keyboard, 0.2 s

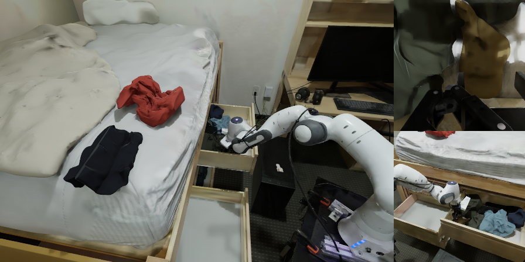R 231 1043 957, 0 99 12, 99 1 -13, 64. Camera 484, 0 65 76, 100 0 0

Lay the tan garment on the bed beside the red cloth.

> r1
